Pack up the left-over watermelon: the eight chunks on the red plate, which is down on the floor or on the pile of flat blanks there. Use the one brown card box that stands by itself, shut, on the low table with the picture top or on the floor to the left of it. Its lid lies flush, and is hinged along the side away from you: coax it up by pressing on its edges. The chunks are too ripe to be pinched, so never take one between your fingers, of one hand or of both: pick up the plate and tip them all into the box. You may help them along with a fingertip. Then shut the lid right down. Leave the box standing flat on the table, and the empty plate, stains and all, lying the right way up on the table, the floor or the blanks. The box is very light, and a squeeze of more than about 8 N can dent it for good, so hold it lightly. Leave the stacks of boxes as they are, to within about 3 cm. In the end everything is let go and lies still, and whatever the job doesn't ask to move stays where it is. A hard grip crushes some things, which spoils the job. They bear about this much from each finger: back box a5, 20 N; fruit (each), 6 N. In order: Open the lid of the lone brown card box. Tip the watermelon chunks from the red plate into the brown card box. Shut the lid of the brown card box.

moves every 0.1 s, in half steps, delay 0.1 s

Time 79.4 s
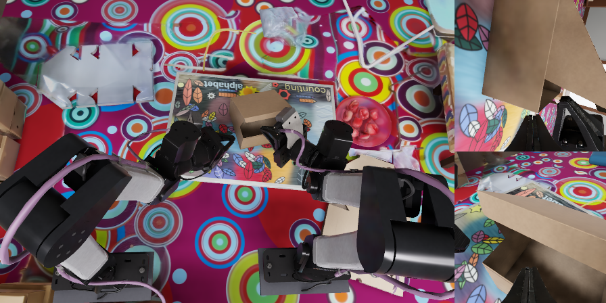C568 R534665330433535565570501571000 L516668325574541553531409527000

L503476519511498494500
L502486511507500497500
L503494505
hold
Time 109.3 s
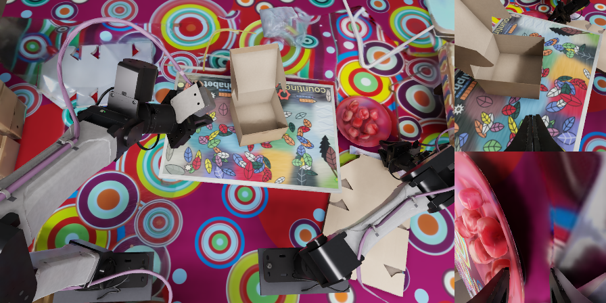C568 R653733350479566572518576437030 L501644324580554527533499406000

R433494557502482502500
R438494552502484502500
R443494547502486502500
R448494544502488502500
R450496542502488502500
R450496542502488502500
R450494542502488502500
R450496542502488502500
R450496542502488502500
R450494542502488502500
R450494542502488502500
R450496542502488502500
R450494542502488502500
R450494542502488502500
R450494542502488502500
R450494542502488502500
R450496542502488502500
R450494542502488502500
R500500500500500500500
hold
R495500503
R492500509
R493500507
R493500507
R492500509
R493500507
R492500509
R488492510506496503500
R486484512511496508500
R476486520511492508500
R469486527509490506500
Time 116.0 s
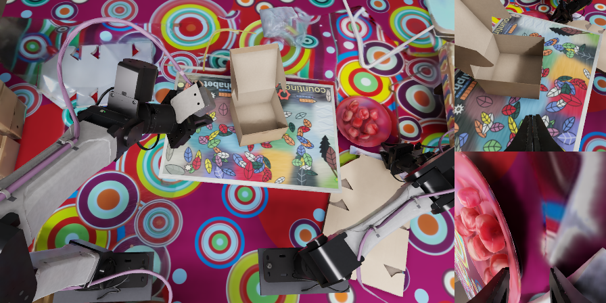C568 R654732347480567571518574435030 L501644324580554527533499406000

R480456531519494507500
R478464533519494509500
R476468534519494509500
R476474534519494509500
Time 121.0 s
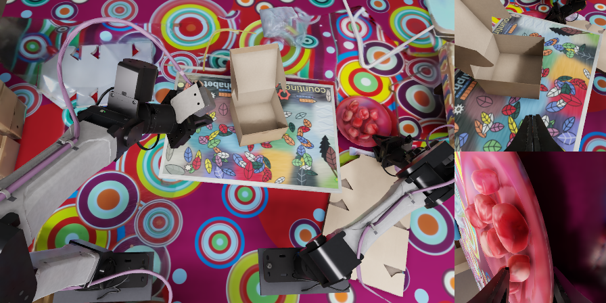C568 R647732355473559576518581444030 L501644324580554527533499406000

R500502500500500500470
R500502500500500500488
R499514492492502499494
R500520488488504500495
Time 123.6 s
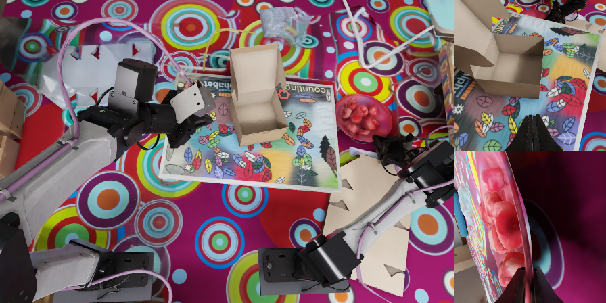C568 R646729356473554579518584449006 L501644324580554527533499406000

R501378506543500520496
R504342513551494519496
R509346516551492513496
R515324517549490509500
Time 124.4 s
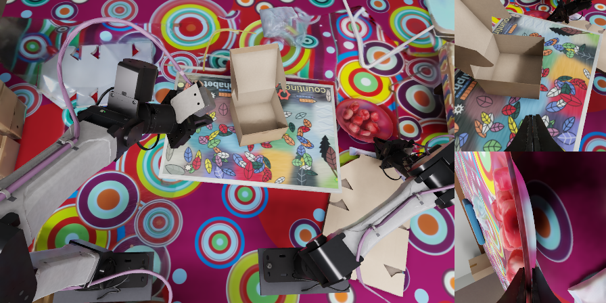C568 R644724352475552582502585447004 L501644324580554527533499406000

R518350536554478493498
R520348538556478494498
R518352538554478493498
R508326534556476496498
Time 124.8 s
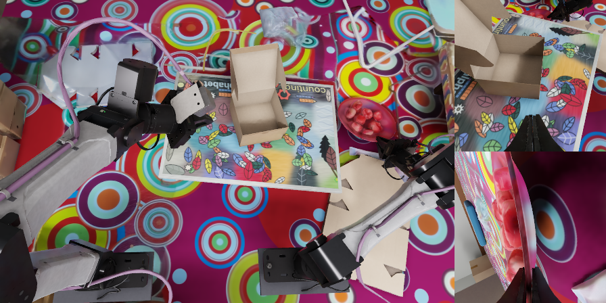C568 R646720352477551583503586448004 L501644324580554527533499406000

R491352529549474500498
R469348515543474508498
R452354498536474515498
R434356480531476520498
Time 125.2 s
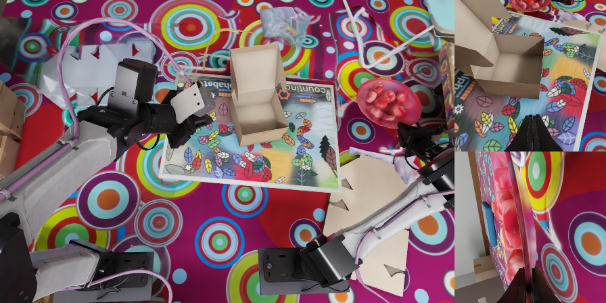C568 R653701356481543588512590458004 L501644324580554527533499406000

R432352472529476521498
R425350464527478521498
R418354459525476521498
R403370450525476521498
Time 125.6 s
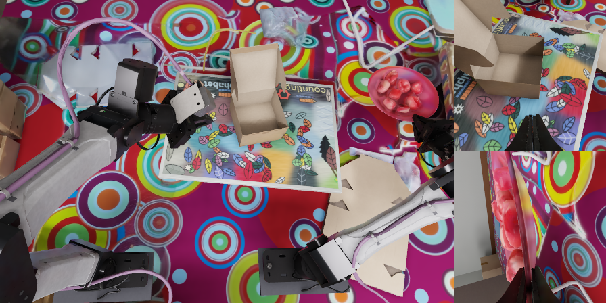C568 R651680351482541590511591461004 L501644324580554527533499406000

R396384447523474520498
R381402436523474520498
R374410431523472520498
R374424433523472520498
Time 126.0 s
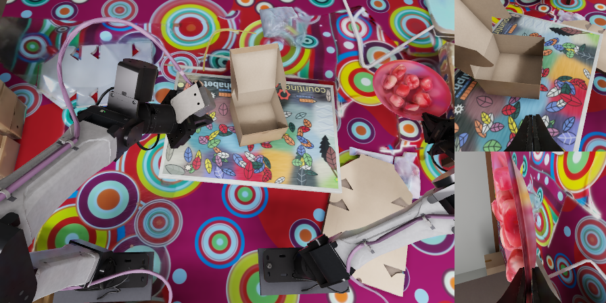C568 R642664342482541590511591461004 L501644324580554527533499406000

R381434440525472519498
R393444453527474519498
R390452454527474521498
R389454452527476521498
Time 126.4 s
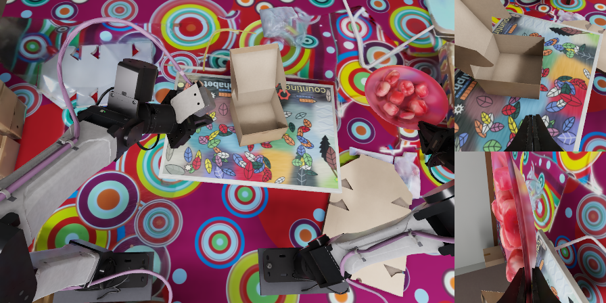C568 R631656331480542588513591460004 L501644324580554527533499406000

R387450451527476521498
R385450451529476521498
R387450451531476522498
R390456456530478524498
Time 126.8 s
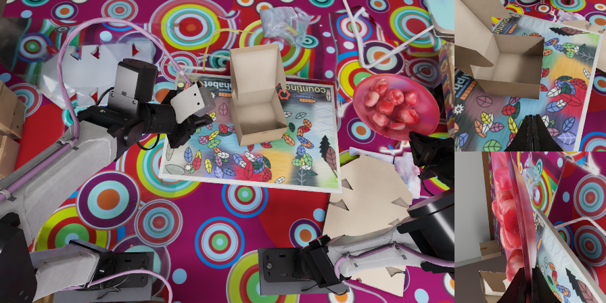C568 R621653322478544587515589458004 L501644324580554527533499406000

R388460458530480526498
R385458461530480526498
R390456466532482526498
R390456468532482528498
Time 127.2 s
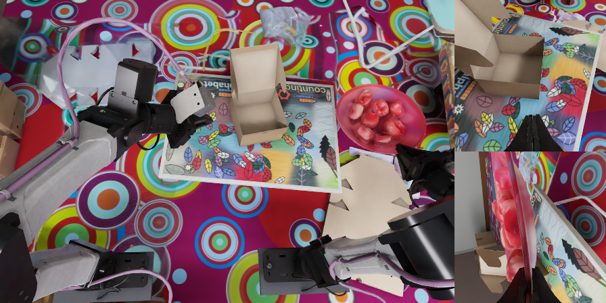C568 R611652314475546585518589457004 L501644324580554527533499406000

R388458468532484528498
R393458473532486528498
R388456476531486530498
R390456478529488530498
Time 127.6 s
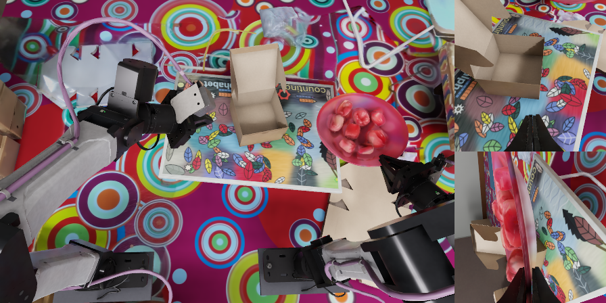C568 R597650306468547582523588459004 L501644324580554527533499406000

R396458482527490531498
R393458483525490531498
R393458485523488530498
R391460485521486532498
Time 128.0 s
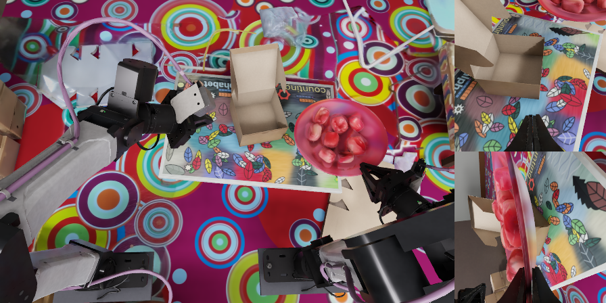C568 R584649300461546579528588462004 L501644324580554527533499406000

R389460486516484533498
R386460488512482537498
R401460497512486537498
R409460498507488540498
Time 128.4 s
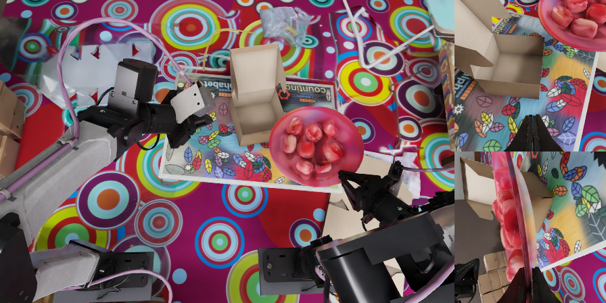C568 R570649296452548573534587465004 L501644324580554527533499406000

R418462502504492543498
R422462504502494545498
R434462507504498547498
R442462508502502547498
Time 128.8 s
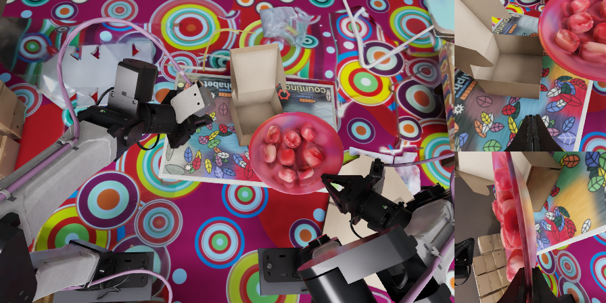C568 R561648294444551565539586466004 L501644324580554527533499406000

R448462509501504549498
R448462509502504547498
R450462509502506547498
R452462510500506547498
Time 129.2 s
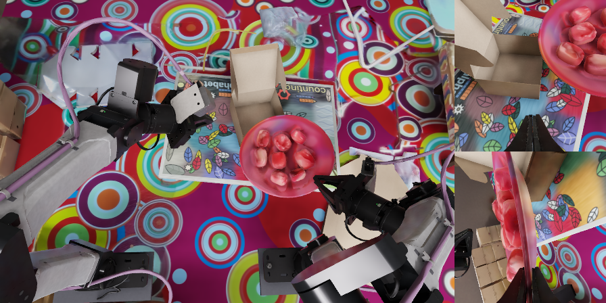C568 R557648293440553561540585465004 L501644324580554527533499406000

R452462510500506547498
R452462510500506549498
R456464510502508547498
R461464511502510547498
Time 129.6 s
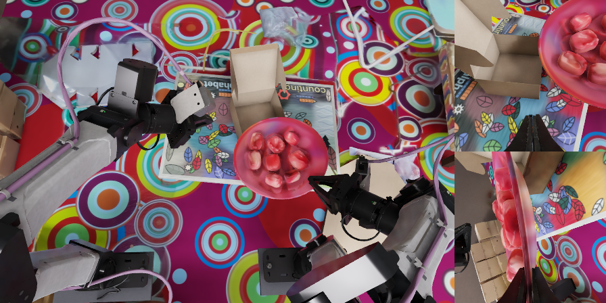C568 R554648292438554557540584464004 L501644324580554527533499406000

R465464512504512545498
R469462513504512545498
R469464513506510544498
R471464513506510544498
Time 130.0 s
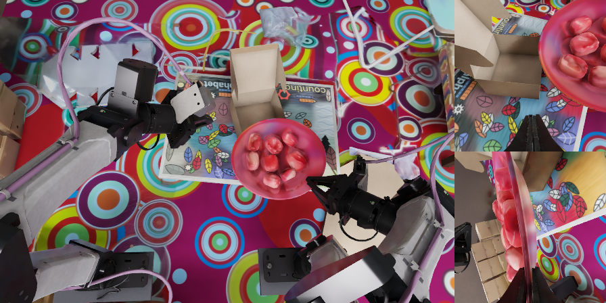C568 R554648292438554557539584463004 L501644324580554527533499406000

R473462516509510540498
R480458519512512535498
R488458522516512527498
R494462523517512519498
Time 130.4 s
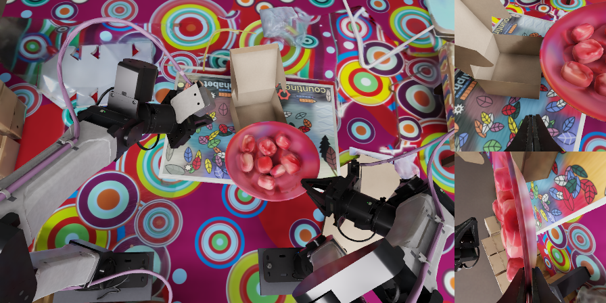C568 R551648291432550554531586459004 L501644324580554527533499406000

R498468522516510515498
R501476518514508511498
R503482515511508508498
R504488511509506504498
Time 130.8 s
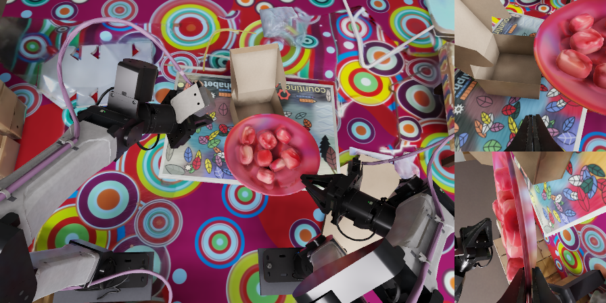C568 R549645292431543558523589461004 L501644324580554527533499406000

R503492509506504501498
R503498505
hold
hold
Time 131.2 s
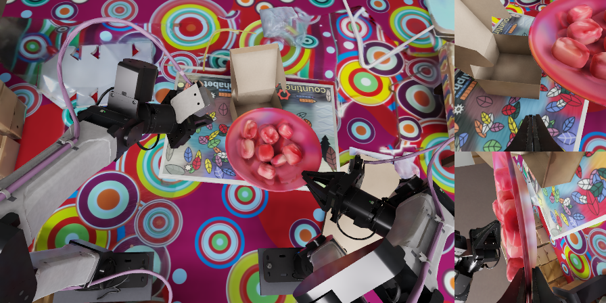C568 R550643294431539561520591463004 L501644324580554527533499406000

hold
hold
R503506507485498495498
R504510511469498490498
R506508525461498489498
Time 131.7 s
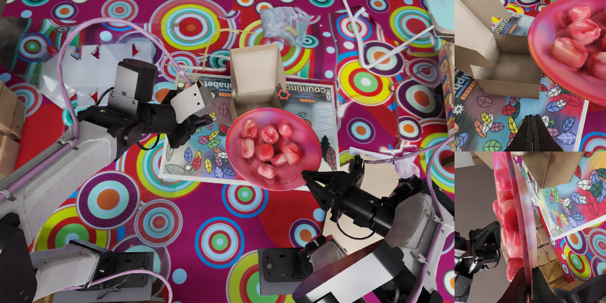C568 R549644294431541559520590461004 L501644324580554527533499406000

R512506537457502488498
R516508548455506490498
R519512552453510488498
R522510549458512486498
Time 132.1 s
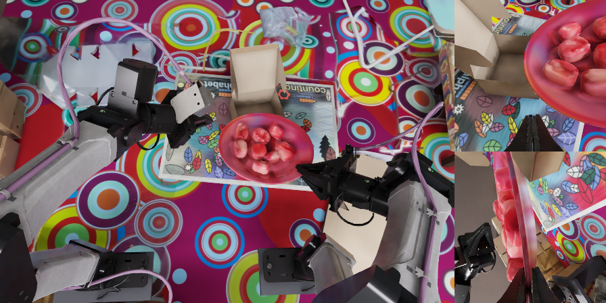C568 R547644298429552547523581446004 L501644324580554527533499406000

R525504541462512485498
R526498535470510485498
R523496530476508486498
R520494526480506484498
